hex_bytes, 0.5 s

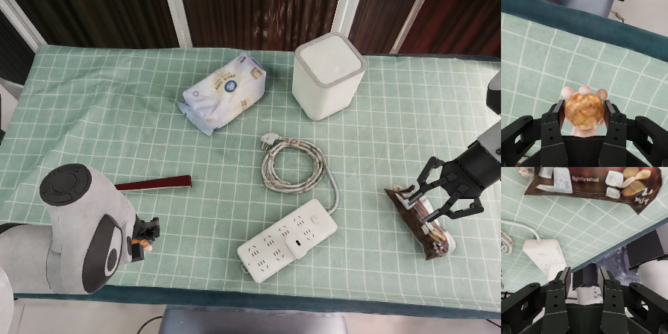R 332 716 228, -62 68 -40, 54 0 -84, 34. L -264 788 181, 0 100 -1, -98 -1 -21, 45. Camera 863, -2 91 41, 100 2 0

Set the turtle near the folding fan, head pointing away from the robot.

80080080080080080098C8749198F68057ED9EEF23
